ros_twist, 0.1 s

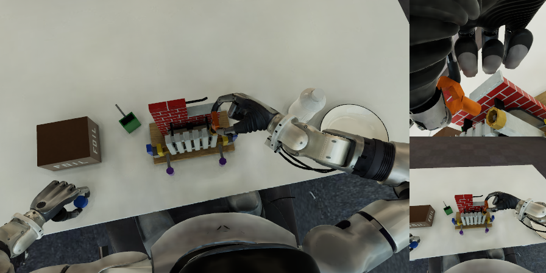R 261 -15 207, -15 86 -49, -99 -14 6, 35, tips -8 -67 138, -8 -116 137, 3 -76 82, 19 -75 79, 34 -83 75. L 136 327 31, -11 -20 -97, 91 -42 -1, 28, tips -11 76 132, -12 117 132, 1 81 78, 15 83 79, 31 83 74. Camera 83 26 718, 28 -2 -96, -8 -100 0

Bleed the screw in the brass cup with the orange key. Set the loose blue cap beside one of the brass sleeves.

right_twist: {linear: {x: -0.006, y: 0.000, z: -0.051}, angular: {x: 0.03, y: 0.01, z: 0.00}}
right_gripper: {position: 0.021}
right_thumb: {thumb_x: 0.000, thumb_y: 0.000, thumb_z: 0.000}
right_index: {index_x: 0.000, index_y: 0.000, index_z: 0.000}
right_middle: {middle_x: 0.000, middle_y: 0.000, middle_z: 0.000}
right_ring: {ring_x: 0.000, ring_y: 0.000, ring_z: 0.000}
right_little: {little_x: 0.000, little_y: 0.000, little_z: 0.000}
left_twist: {linear: {x: 0.031, y: -0.207, z: 0.053}, angular: {x: -0.57, y: 0.18, z: -0.84}}
left_gripper: {position: 0.018}
left_thumb: {thumb_x: 0.000, thumb_y: 0.000, thumb_z: 0.000}
left_index: {index_x: 0.000, index_y: 0.000, index_z: 0.000}
left_middle: {middle_x: 0.000, middle_y: 0.000, middle_z: 0.000}
left_ring: {ring_x: 0.000, ring_y: 0.000, ring_z: 0.000}
left_little: {little_x: 0.000, little_y: 0.000, little_z: 0.000}
